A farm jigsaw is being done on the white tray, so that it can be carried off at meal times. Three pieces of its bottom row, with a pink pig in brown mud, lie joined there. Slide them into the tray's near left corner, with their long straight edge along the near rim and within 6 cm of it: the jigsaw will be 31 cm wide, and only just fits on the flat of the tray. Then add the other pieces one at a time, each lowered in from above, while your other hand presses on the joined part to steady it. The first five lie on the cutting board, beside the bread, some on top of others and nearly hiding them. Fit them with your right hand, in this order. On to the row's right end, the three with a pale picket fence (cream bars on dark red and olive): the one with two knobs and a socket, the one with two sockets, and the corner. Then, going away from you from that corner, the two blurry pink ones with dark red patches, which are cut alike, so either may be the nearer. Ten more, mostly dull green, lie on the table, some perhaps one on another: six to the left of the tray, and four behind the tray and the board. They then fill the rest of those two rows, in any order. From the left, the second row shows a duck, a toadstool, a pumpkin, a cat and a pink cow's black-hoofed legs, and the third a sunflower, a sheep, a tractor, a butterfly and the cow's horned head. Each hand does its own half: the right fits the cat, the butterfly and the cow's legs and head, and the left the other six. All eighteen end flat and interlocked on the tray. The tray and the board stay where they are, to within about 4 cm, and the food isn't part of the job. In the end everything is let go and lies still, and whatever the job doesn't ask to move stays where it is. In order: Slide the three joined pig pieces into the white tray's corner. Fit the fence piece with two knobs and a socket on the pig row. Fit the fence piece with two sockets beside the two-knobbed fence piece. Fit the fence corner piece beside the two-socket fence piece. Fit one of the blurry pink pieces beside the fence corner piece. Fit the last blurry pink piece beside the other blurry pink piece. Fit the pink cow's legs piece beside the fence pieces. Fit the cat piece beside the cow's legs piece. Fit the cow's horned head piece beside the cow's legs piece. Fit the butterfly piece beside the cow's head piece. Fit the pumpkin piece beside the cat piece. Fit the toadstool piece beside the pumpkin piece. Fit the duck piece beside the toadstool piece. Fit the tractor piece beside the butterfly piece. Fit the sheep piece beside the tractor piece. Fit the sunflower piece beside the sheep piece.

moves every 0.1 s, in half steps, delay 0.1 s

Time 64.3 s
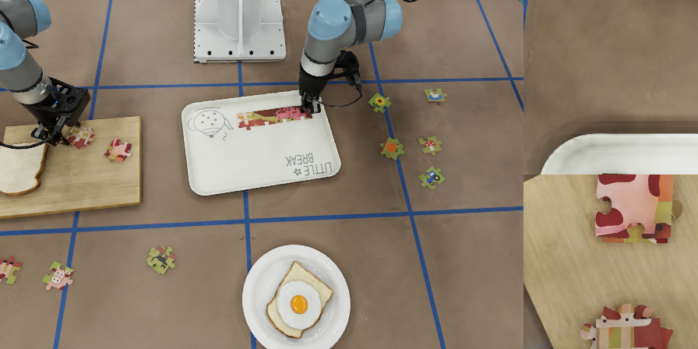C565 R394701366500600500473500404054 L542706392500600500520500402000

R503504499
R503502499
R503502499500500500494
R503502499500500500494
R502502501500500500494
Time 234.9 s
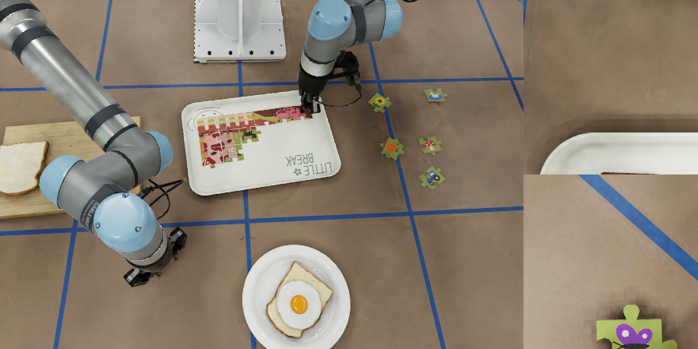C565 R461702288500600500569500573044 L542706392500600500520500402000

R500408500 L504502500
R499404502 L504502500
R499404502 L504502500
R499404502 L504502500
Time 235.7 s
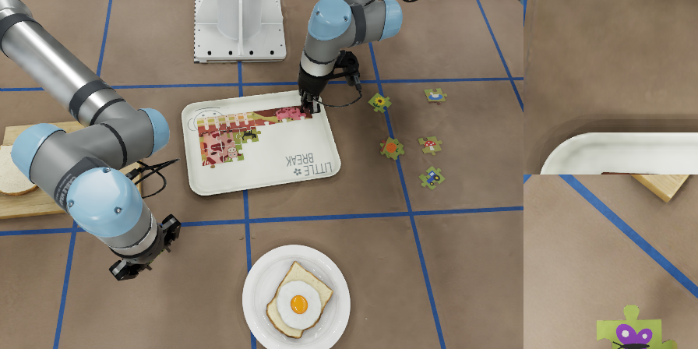C565 R461682287500600500569500573044 L542706392500600500520500402000

R500494500 L504502500
L504502500
L504502500
L504502500
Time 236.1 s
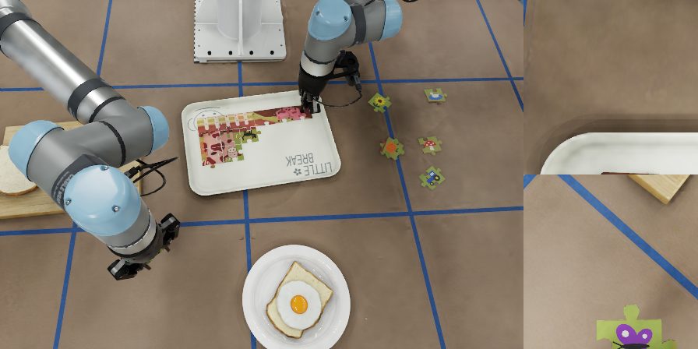C565 R461681287500600500569500573044 L542706392500600500520500402000

L504502500
R519508517500492500490 L504502500
R570530565501472503490 L504502500
R639556637501444503490 L504502500
R713582723500412504490 L504502500
R690568700501422503490 L504502500
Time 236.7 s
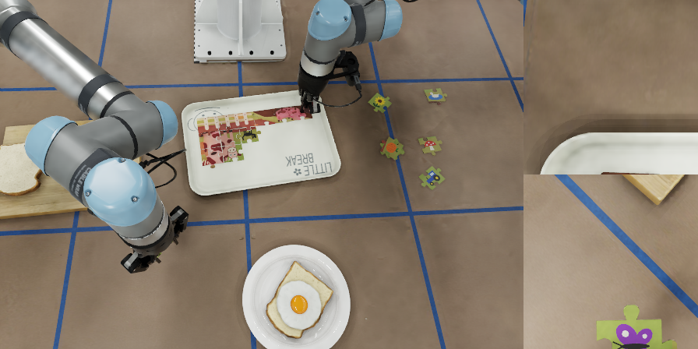C565 R467684294499600501561500579044 L542706392500600500520500402000

R645548654501442503490 L504502500
R665550698502428501490 L504502500
R623536654500446500490 L504502500
R664542724501424498490 L504502500
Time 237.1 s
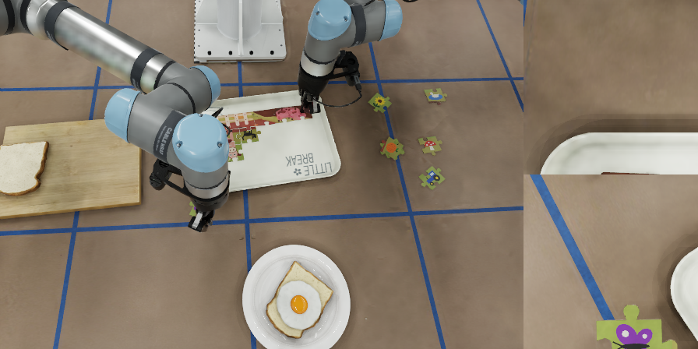C565 R488691316498600501535500594044 L542706392500600500520500402000

R629532680501440498490 L504502500
R652530727502426496490 L504502500
R616520675501444498490 L504502500
R619516693500440496490 L504502500
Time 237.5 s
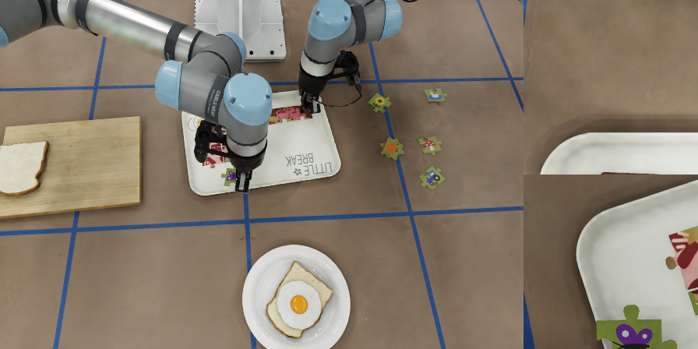C565 R504696340498600500508500600044 L542706392500600500520500402000

R598510667500448496490 L504502500
R572506625499462497490 L504502500
R548502584501474498490 L504502500
R529500548501486498490 L504502500
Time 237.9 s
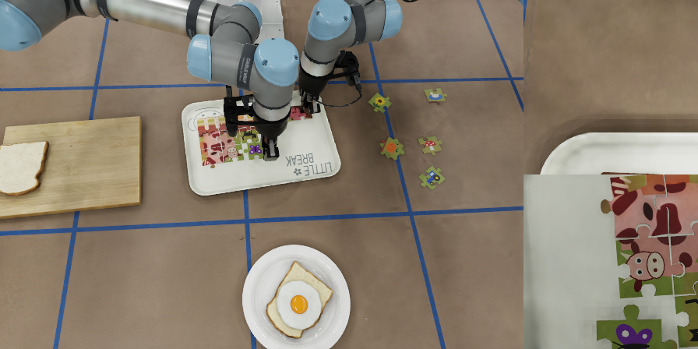C565 R516697359499600500486500599044 L542706392500600500520500402000

R517500527500494500490 L504502500
R511500514 L504502500
R507500509 L504502500
R507498505 L504502500
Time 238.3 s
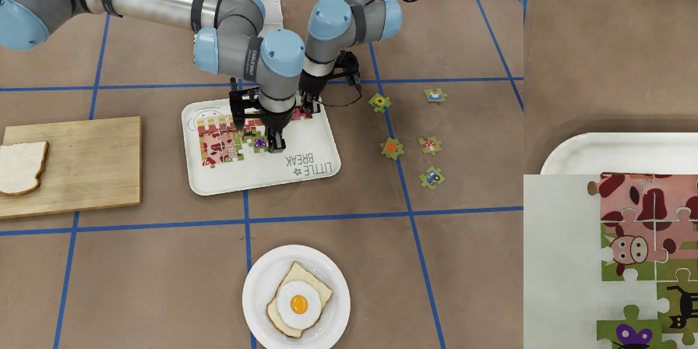C565 R518698363499600500482500598044 L542706392500600500520500402000

R503500503 L504502500
L504502500
L504502500
L504502500
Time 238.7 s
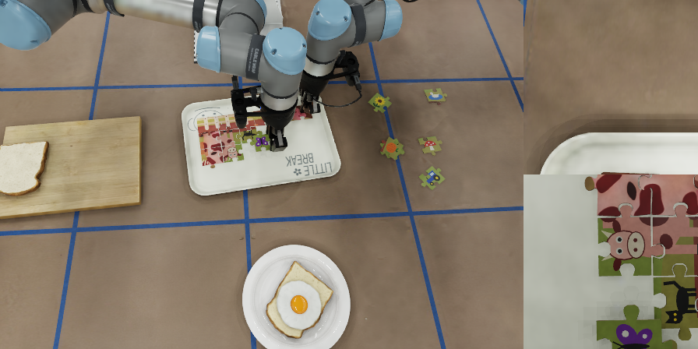C565 R519697364499600500482500598044 L542706392500600500520500402000

L504502500
R486514496 L504502500
R460540491 L504502500
R448554488 L504502500
R450550489 L504502500
R463536490 L504502500
R475522491 L504502500
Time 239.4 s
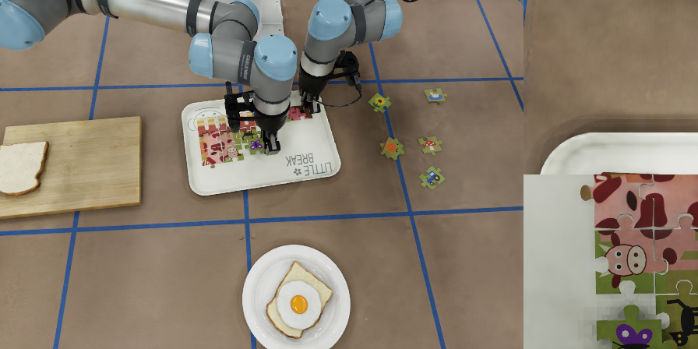C565 R515702363500600500482500598044 L542706392500600500520500402000

R485514495 L504502500
R491508496 L504502500
R494502498 L504502500
L504502500
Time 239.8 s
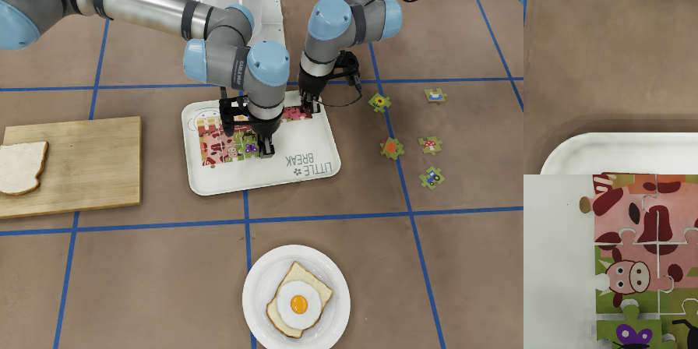C565 R512704362499600500482500598044 L542706392500600500520500402000

L504502500
R504496502 L504502500
R504496502 L504502500
R506496502 L504502500
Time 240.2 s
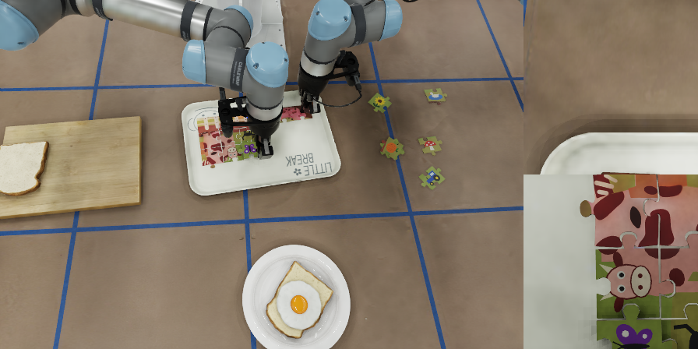C565 R512705362499600500482500598044 L542706392500600500520500402000

R506496501 L504502500
R506496501 L504502500
R506496501 L504502500
R504498502 L504502500
L504502500
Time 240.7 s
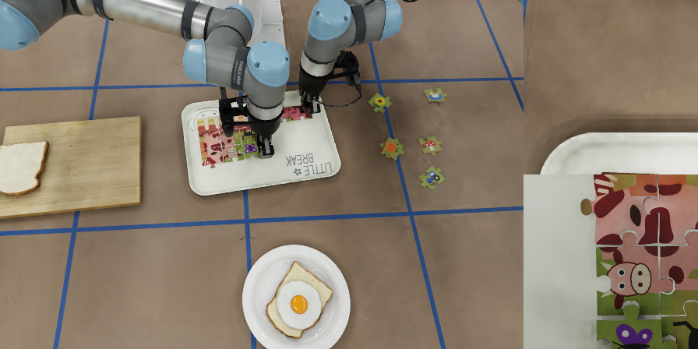C565 R512704362499600500482500598044 L542706392500600500520500402000

L504502500
L504502500
R499504502 L504502500
R497506501 L504502500
R497508501 L504502500
R498510499 L504502500
R496510498 L504502500
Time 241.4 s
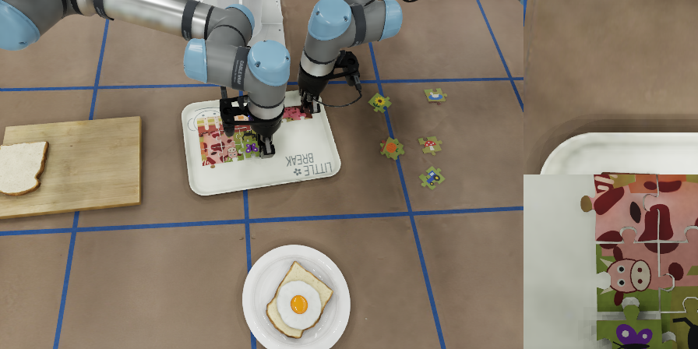C565 R513704362500600500482500598044 L542706392500600500520500402000

R496510500 L504502500
R496508500 L504502500
R496506500 L504502500
R496504500 L504502500
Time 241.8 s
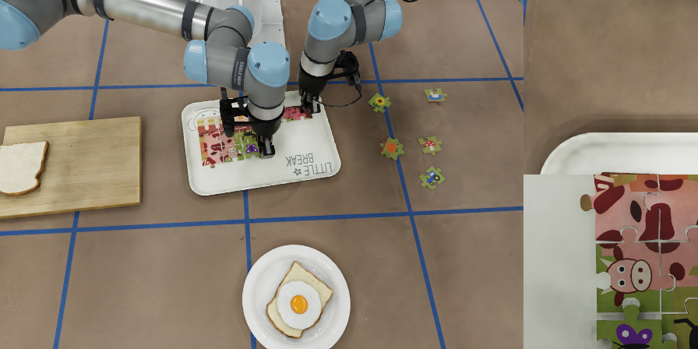C565 R513705362500600500482500598044 L542706392500600500520500402000

R496504498 L504502500
R496502498 L504502500
L504502500
L504502500
L504502500
L504502500
L504502500
L504502500
L504502500
L504502500
R502500501501500498514 L504502500
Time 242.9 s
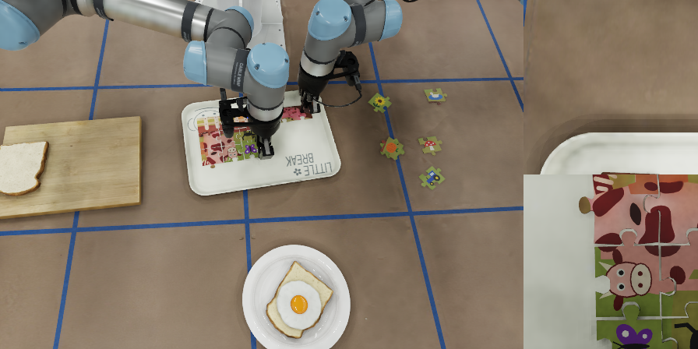C565 R512705362499600500482500598044 L542706392500600500520500402000

R502500501501500498507 L504502500
R502500501501500498507 L504502500
R500500500500500500507 L504502500
R500490500 L504502500
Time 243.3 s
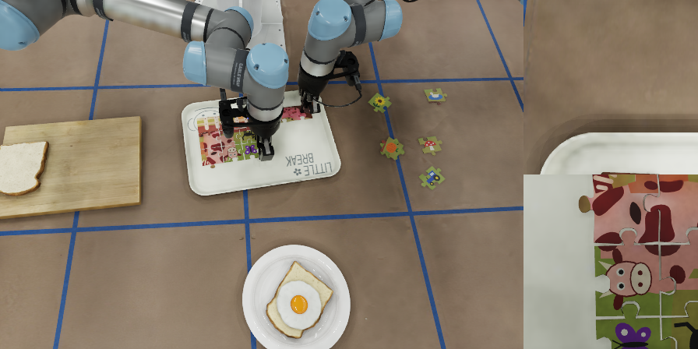C565 R512705362500600500482500598053 L542706392500600500520500402000

R500480500 L504502500
R500458500500500500460 L504502500
R500438500500500500460 L504502500
R500424500500500500460 L504502500
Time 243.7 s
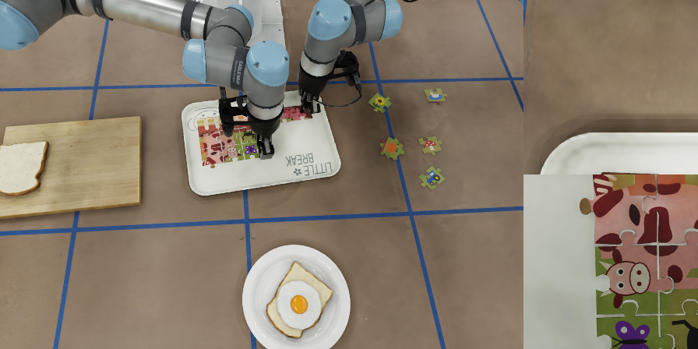C565 R512703362500600500482500598051 L542706392500600500520500402000

R500414500 L504502500
R500432500500500500465 L504502500
R500452500500500500480 L504502500
R503470499500500500489 L504502500
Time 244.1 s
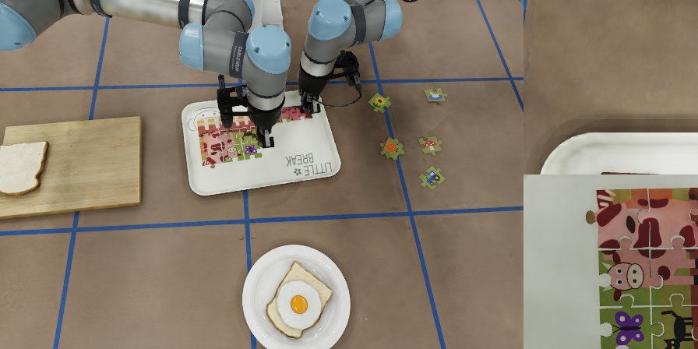C565 R512695362500600500482500598011 L542706392500600500520500402000

R504484500500500500489 L504502500
R504490500 L504502500
R504494500 L504502500
L504502500
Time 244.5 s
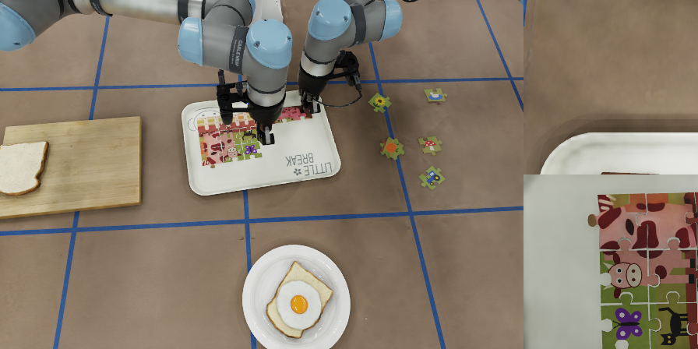C565 R512692362500600500482500598000 L542706392500600500520500402000

L504502500
L504502500
L504502500
R497504501 L504502500
R497504501 L504502500
R497504501 L504502500
R497504501 L504502500
R497504501 L504502500
R497504501 L504502500
R497504501 L504502500
L504502500
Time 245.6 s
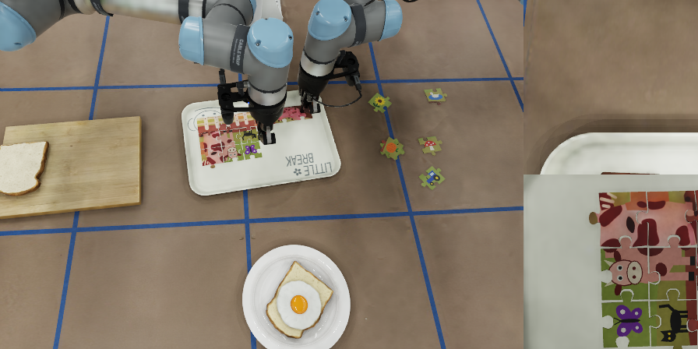C565 R513691362500600500482500598000 L542706392500600500520500402000

L504502500
L504502500
L504502500
L504502500
R478510510 L504502500
R424532535 L504502500
R355556568 L504502500
R295564596500498500500 L504502500
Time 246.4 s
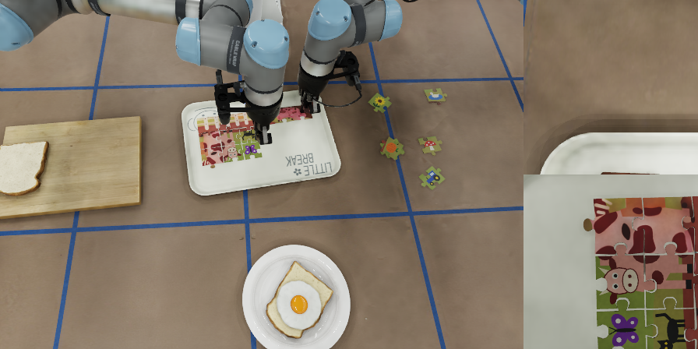C565 R509694364499600500482499598000 L542706392500600500520500402000

R322552584 L504502500
R313540589 L504502500
R346522573 L504502500
R390512553 L504502500
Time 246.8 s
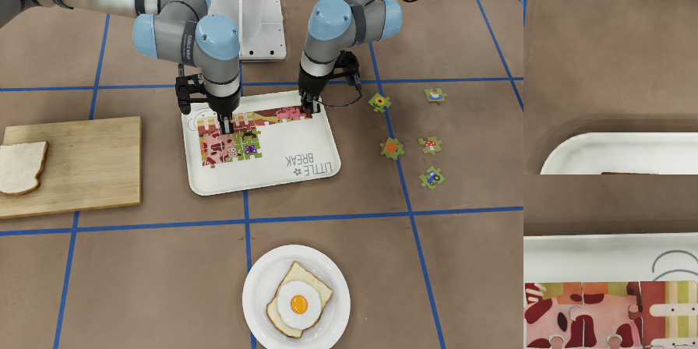C565 R487701374499600501482499598000 L542706392500600500520500402000

R428504534 L504502500
R462500518 L504502500
R483498510 L504502500
R494498504 L504502500
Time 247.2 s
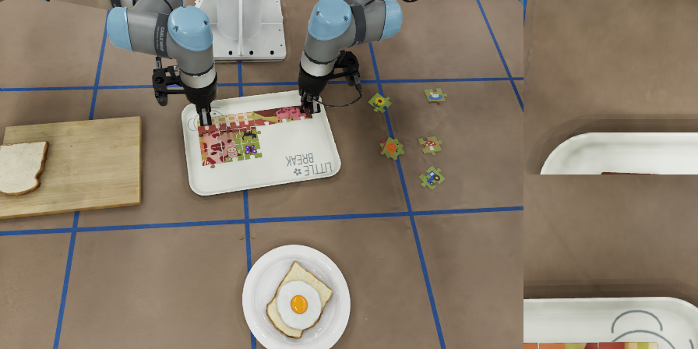C565 R476702379499600501482499598000 L542706392500600500520500402000

L504502500
L504502500
L504502500
L504502500
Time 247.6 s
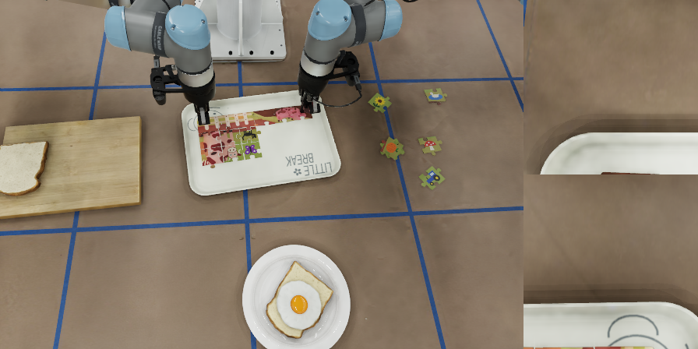C565 R475702380499600500481499598000 L542706392500600500520500402000

L504502500
R501502498 L504502500
R501504498 L504502500
R501506498 L504502500
R500508500 L504502500
R500510500 L504502500
R500510500 L504502500
R500510500 L504502500
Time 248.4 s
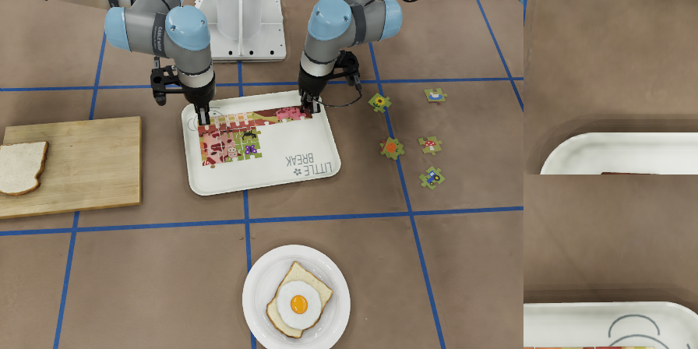C565 R475703380499600500481500598000 L542706392500600500520500402000

R500510500 L504502500
R500508500 L504502500
R500510500 L504502500
R500510500 L504502500
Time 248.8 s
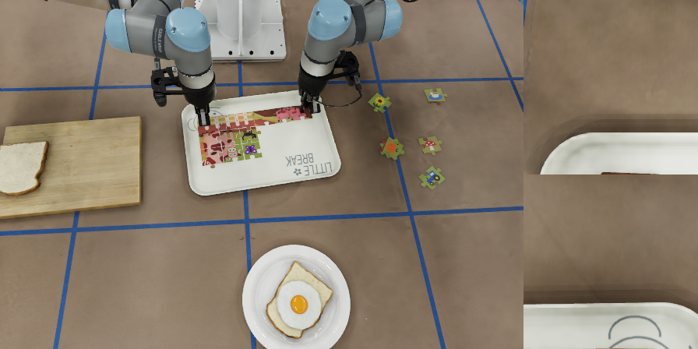C565 R476703380499600500481500598000 L542706392500600500520500402000

R500510500 L504502500
R500510500 L504502500
R500508500 L504502500
R500508500 L504502500
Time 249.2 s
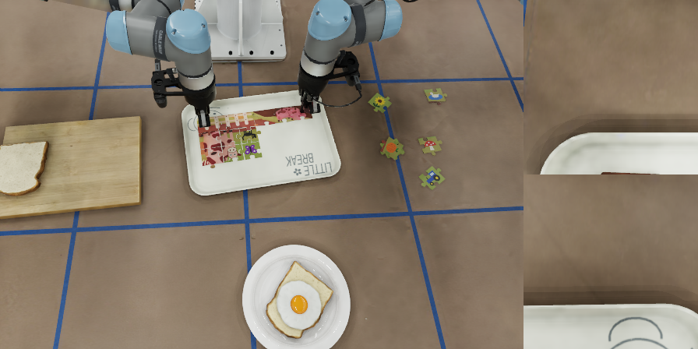C565 R476704379499600500481500598000 L542706392500600500520500402000

R500506500 L504502500
R500504500 L504502500
L504502500
L504502500
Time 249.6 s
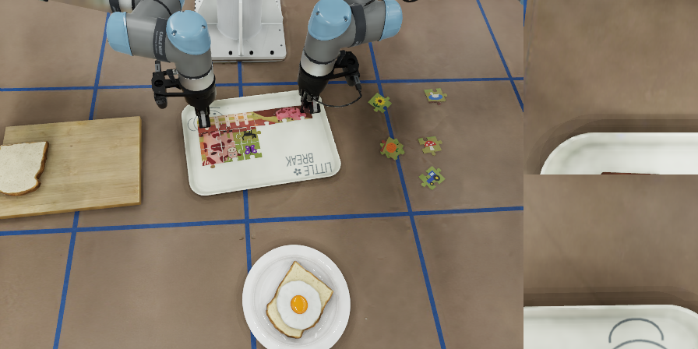C565 R476705379499600500481500598000 L542706392500600500520500402000

L504502500
L504502500
L504502500
L504502500
L504502500
L504502500
R499500502 L504502500
R499502502 L504502500
L504502500
L504502500
L504502500
L504502500
L504502500
L504502500
L504502500
L504502500
L504502500
L504502500
L504490500
L504478500
L504454500500500500540
L503432499500500500540
L503416497500500500540
L503408497500500500540
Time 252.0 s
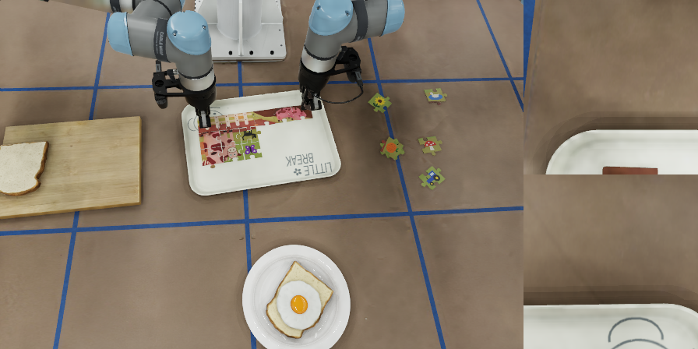C565 R476705380499600500481500598000 L542701392501600500520500402006

L503404497500500500540
L503402497500500500526
L501424498499500502513
L501446498499500502513
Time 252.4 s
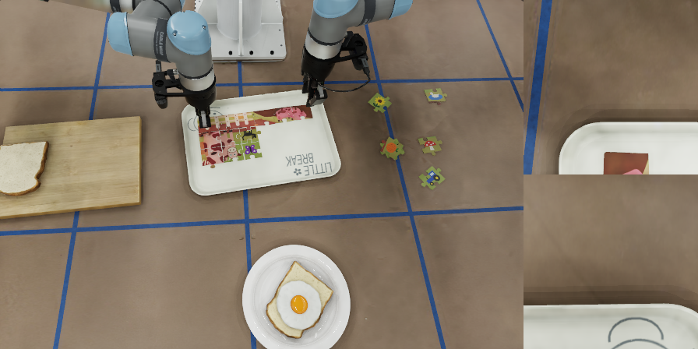C565 R476705380499600500481500598000 L543691392501600500520500402045

L501468498
L501482498
L502490496
L502494496
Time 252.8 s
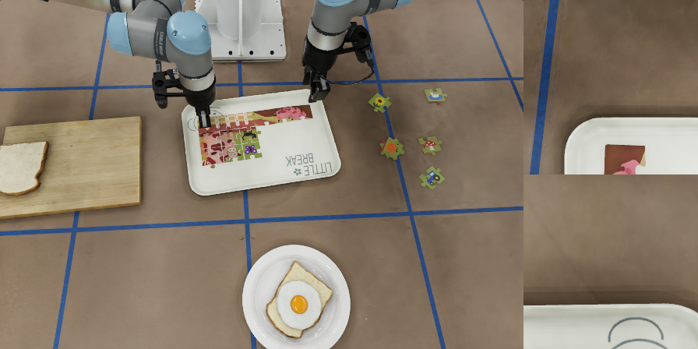C565 R476705380499600500481500598000 L543686392500600500520500402053

L503498497
hold
hold
hold
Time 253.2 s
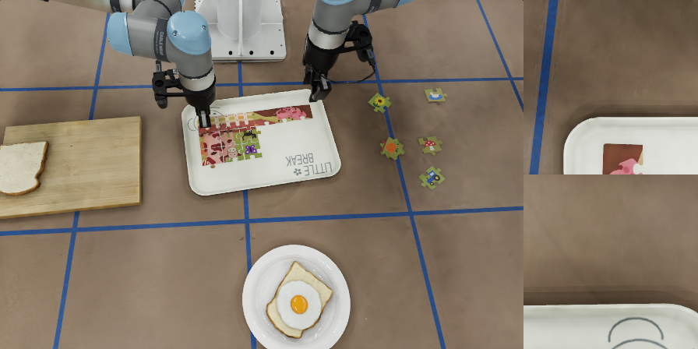C565 R476705380499600500481500598000 L543685391500600500520500402053

hold
L499502502500542500500
L497502501500584500500
L499502502501622498500
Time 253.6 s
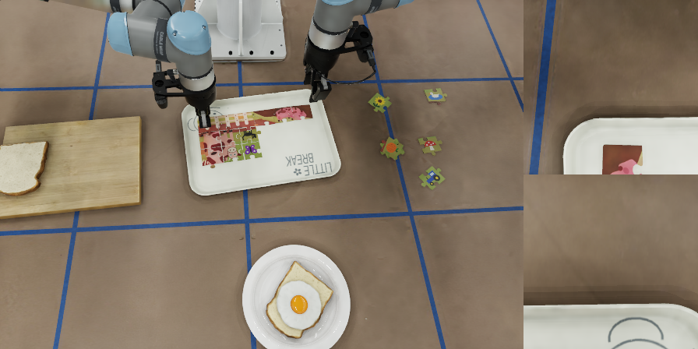C565 R476705380499600500481500598000 L543685391500600500515500401053

L499502502501648498500
L499502502501662498500
L497500501500668500500
L497500501500672500500
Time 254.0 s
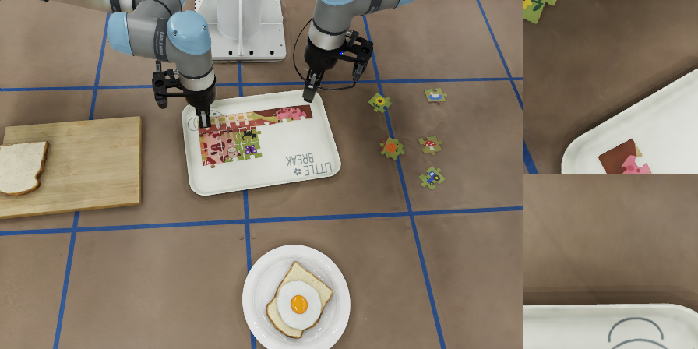C565 R476705380499600500481500598000 L543685391500600500460500408053

L497500501500672500500
L497500501500632500500
L499500502500592500500
L499500502500554500500
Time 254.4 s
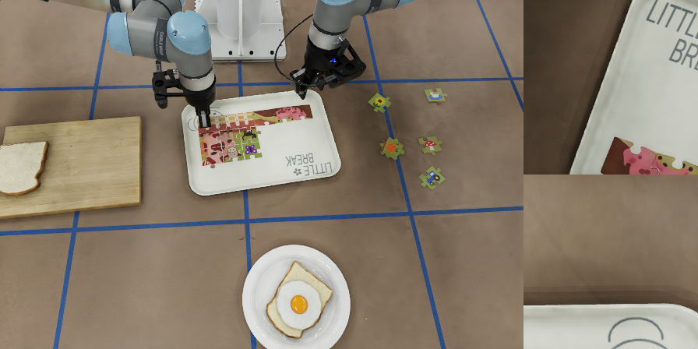C565 R476705380499600500481500598000 L543685391500600500412500453053

L499500502500526500500
L499500502500512500500
L499500502
L503502499500504500500
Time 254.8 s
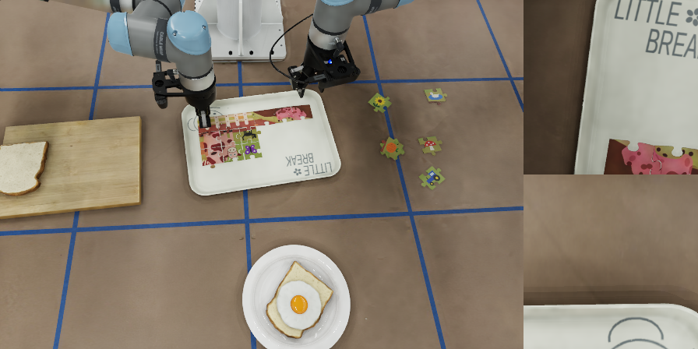C565 R476705380499600500481500598000 L543685391500600500405500468053

L514506493500508500500
L532512486500514500500
L557520475501524498500
L583528464501532498500
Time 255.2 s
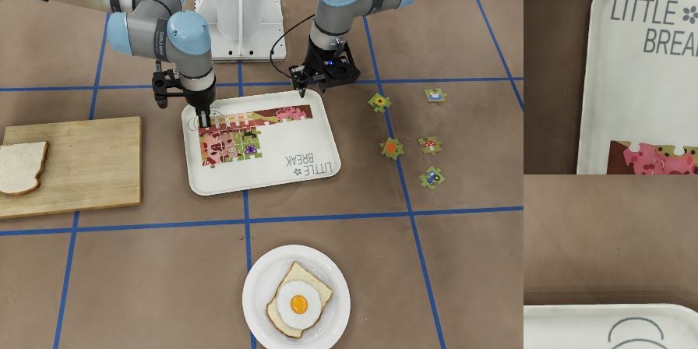C565 R476705380499600500481500598000 L544686391500600500404500473053

L608534457501542498500
L630536452501550498500
L648536451501558498500
L663536451500562500500
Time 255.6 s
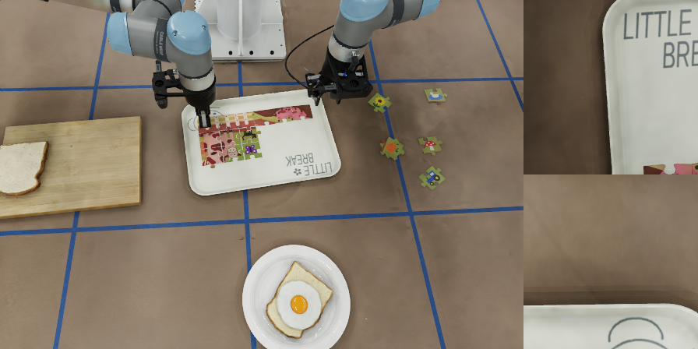C565 R476705380499600500481500598000 L556689386501600500401501490053

L673534453500566500500
L680530458500566500500
L681524465500566500500
L678520472500564500500
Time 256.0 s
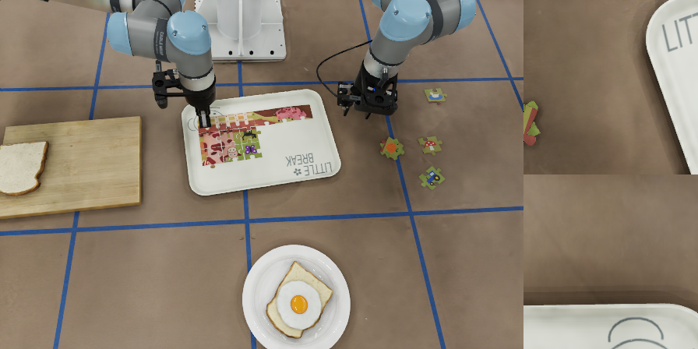C565 R476705380499600500481500598000 L575693381501600500402501518053

L668516479500560500500
L655512484500554500500
L636508489500548500500
L612504494500538500500
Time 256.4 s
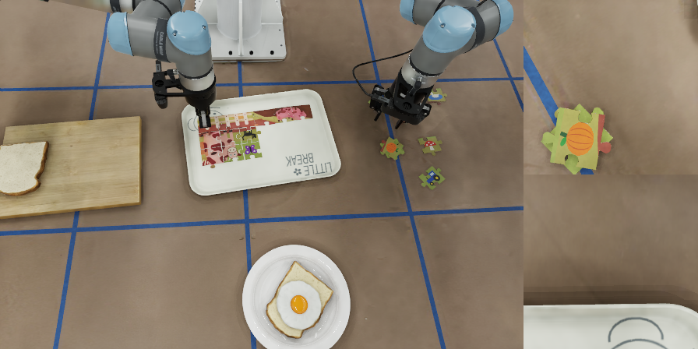C565 R476705380499600500481500598000 L595696378500600500410501543053

L582502496500528500500
L553502499500516500500
L531502498500508500500
L518502499
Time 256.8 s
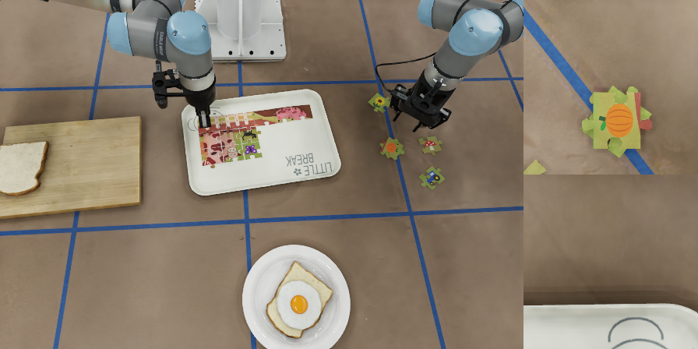C565 R476705380499600500481500598000 L606696377500600500417500556053

L509500500
L507500499
L504500500
hold
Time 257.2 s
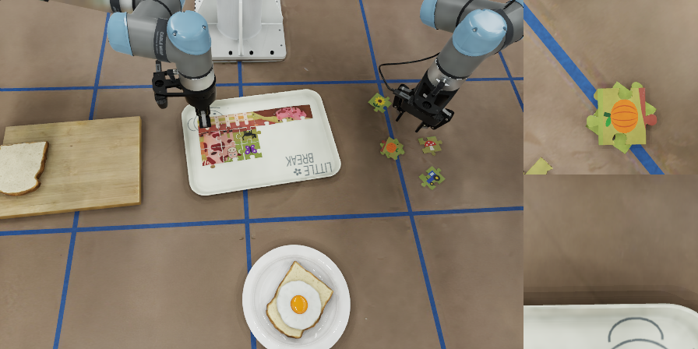C565 R476705380499600500481500598000 L608696378500600500418500557053

hold
hold
hold
hold
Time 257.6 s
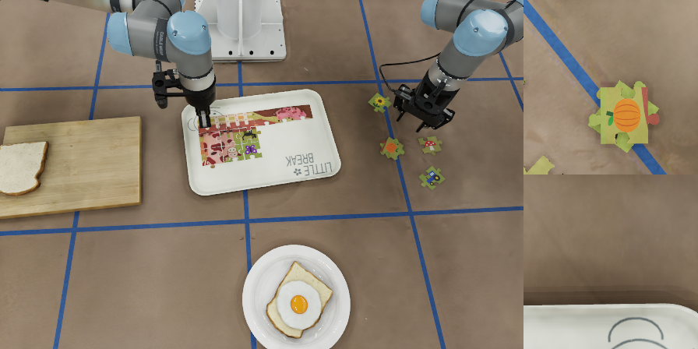C565 R476705380499600500481500598000 L608696377500600500417500556053

hold
L489520484
L471556457
L459572443
L462564451
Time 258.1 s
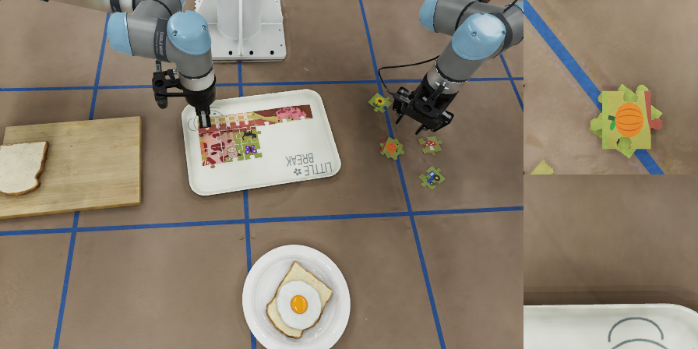C565 R476705380499600500481500598000 L607698376500600500417501556053

L471546466
L482526481
L489512491
L493504497
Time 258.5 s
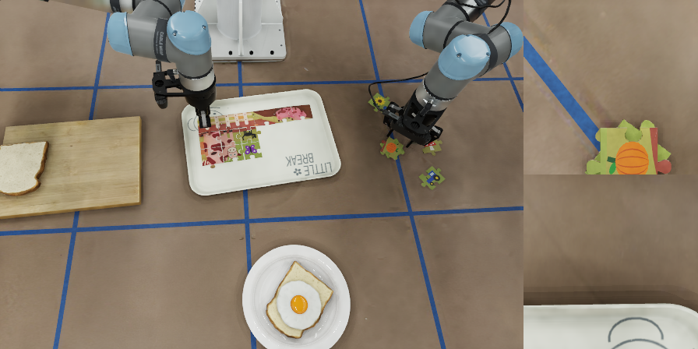C565 R476705380499600500481500598000 L604705371500600500417500556053

L497500501
L501496503
L503496503
L503496503
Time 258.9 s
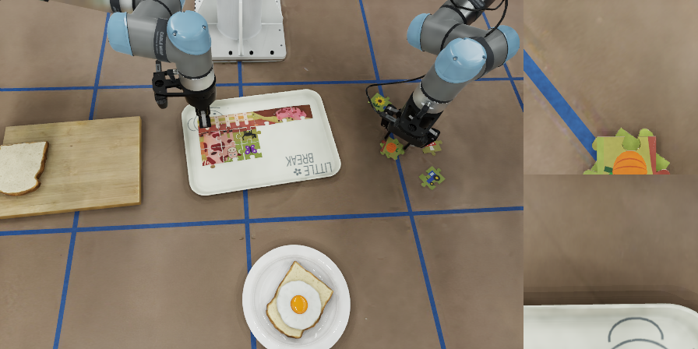C565 R476705380499600500481500598000 L603706370500600500417500556053

L503496503
L504496502
hold
hold
hold
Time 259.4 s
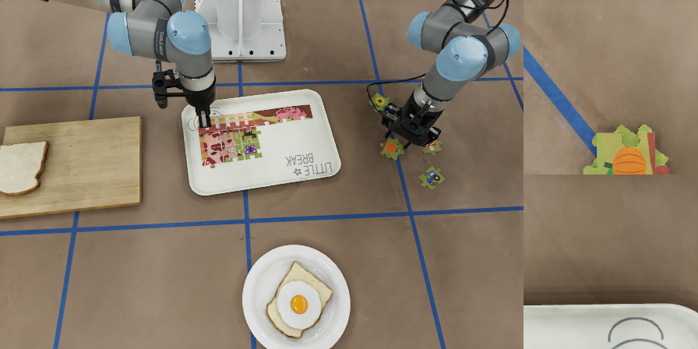C565 R476705380499600500481500598000 L603705370500600500417500556053

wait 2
L498502499
L498504499
L498508499
L498508499
L498510499
L499510502
L499510502
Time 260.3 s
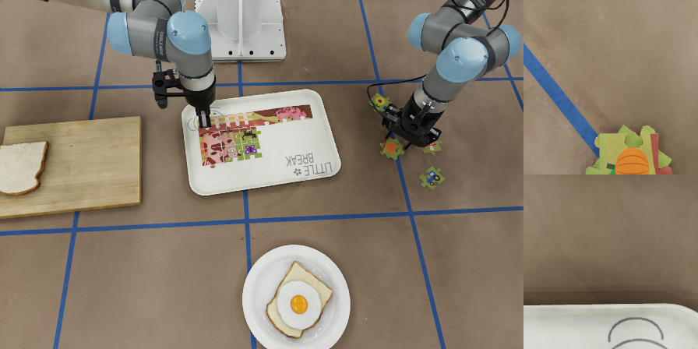C565 R476705380500600500481500598000 L603706370500600500417500556053

L499508502
L497506501
L497504501
hold
